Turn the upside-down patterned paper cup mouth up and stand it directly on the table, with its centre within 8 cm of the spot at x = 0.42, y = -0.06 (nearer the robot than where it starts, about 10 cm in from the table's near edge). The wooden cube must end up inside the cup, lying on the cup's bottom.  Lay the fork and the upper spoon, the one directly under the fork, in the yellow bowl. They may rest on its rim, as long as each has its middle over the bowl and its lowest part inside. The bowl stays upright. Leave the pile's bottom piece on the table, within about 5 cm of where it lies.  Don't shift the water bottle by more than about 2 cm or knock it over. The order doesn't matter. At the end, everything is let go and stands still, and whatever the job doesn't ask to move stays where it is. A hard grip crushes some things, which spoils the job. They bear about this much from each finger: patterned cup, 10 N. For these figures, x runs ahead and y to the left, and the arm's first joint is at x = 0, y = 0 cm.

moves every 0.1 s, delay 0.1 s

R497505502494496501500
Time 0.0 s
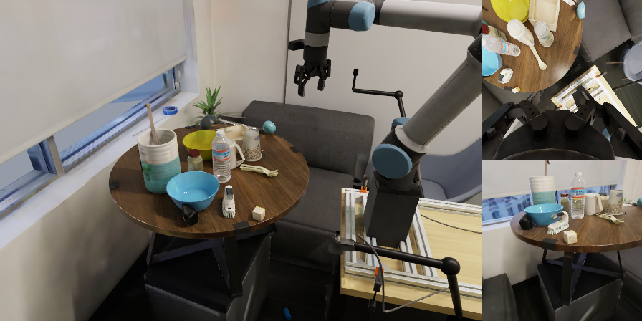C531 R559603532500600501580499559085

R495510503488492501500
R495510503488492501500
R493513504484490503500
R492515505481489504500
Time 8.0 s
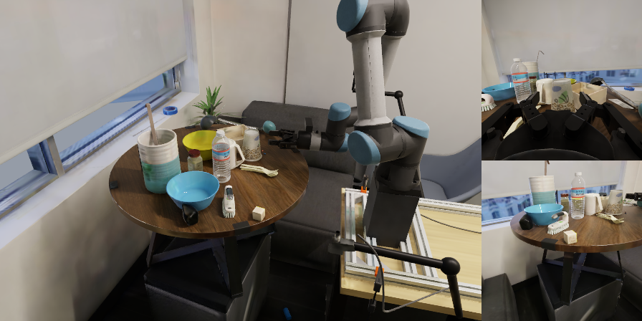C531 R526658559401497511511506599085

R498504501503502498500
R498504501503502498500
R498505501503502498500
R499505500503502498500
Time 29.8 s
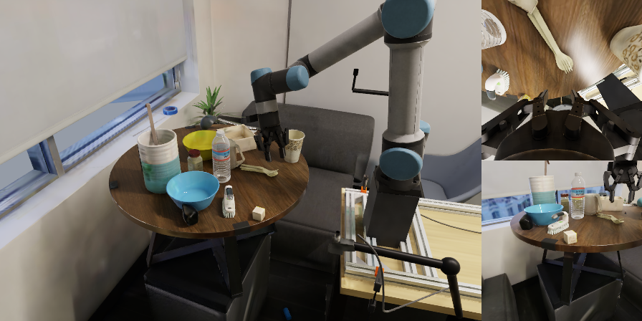C531 R529658513519592466583503556050

R462520406519471514500
R465518397518471516500
R470516393516472517500
R477513398514476517500
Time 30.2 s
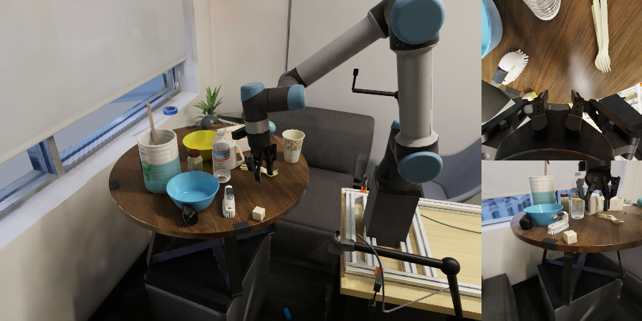C531 R518663488513599489563500577050

R485510411510480515500
R491507433507486511500
R496506456504491507500
R499505474502495503500
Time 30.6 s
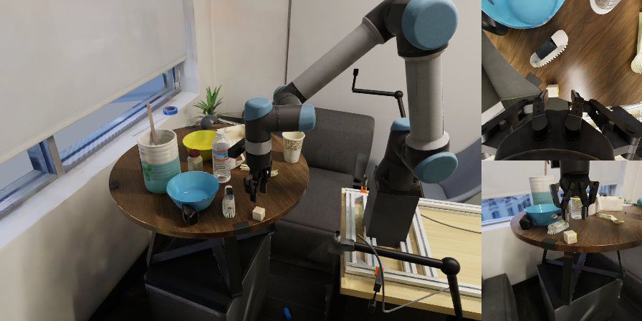C531 R514665469502600498551500586050

R500504487501497501500
R501504494
R501504498
R501504500
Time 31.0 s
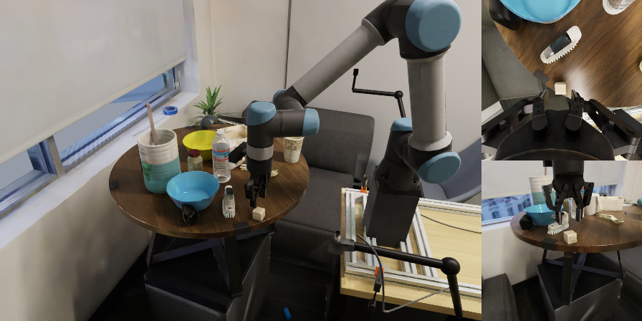C531 R513665465500600500549501587050

R501504500
R501503500
hold
hold
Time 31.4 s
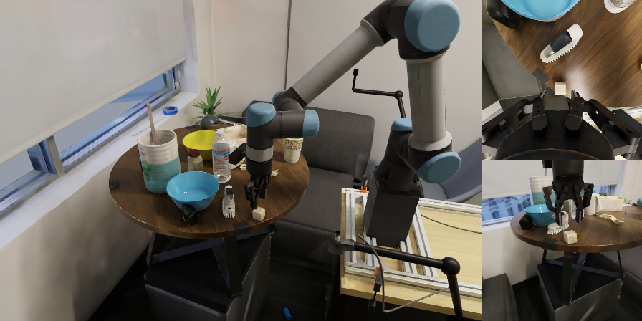C531 R513666465500600500548500588050

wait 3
R501505500500498500500
R501511500500497500500
R502516500500495500500
R502521500500494500500
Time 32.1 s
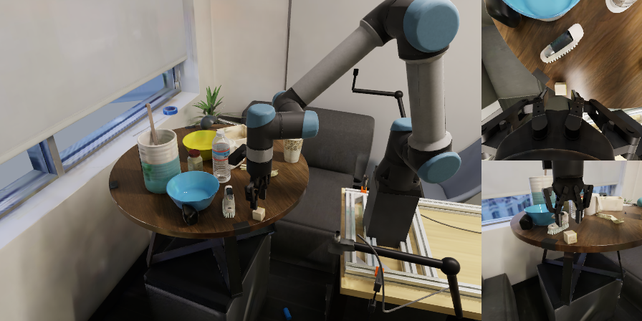C531 R513667465500600500547500588050

R503522500500495500500
R503522501500496500500
R503519501
R503516501
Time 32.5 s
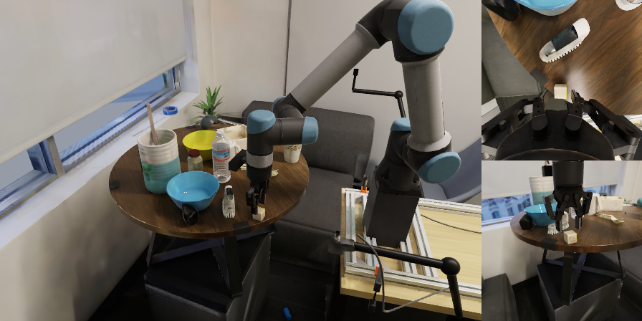C531 R513671465500600500543500590050

R502511500500499500460
R502508500500500499460
R502505500500500499460
R502503500500500499460
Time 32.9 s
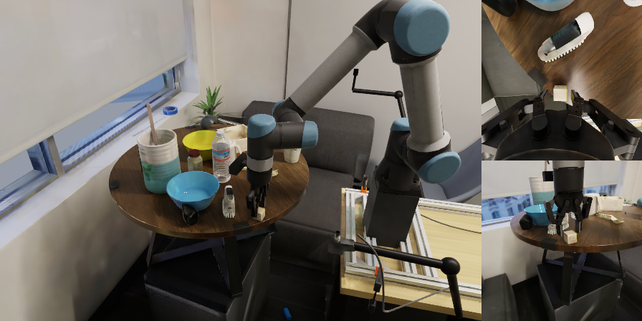C531 R513674465500600500542500591042

R502502500500500500465
R502502500500500500472
R502502500500500500472
R502502501500500500472
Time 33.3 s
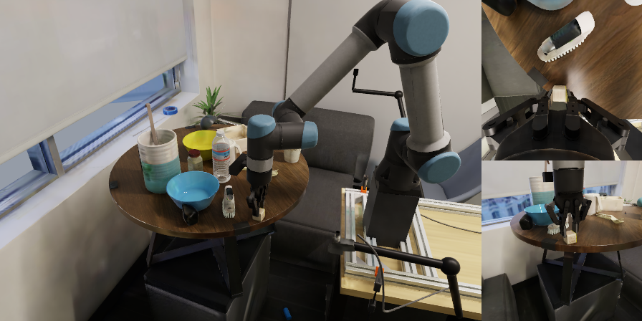C531 R513674465500600500542500591028

R502502501
R502502501
R502502500
R502501501
R502495501
R502490501
R502484501
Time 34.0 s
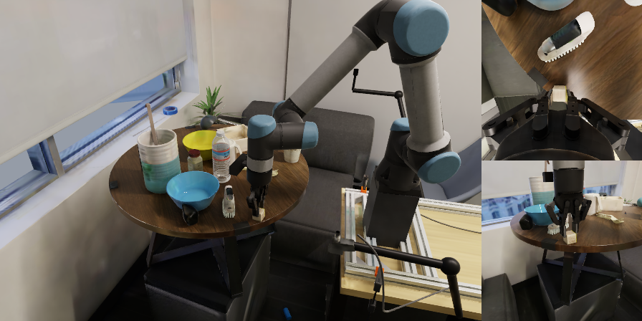C531 R513674465499600500542501591028

R502479502
R501475503
R500473504
R500475504
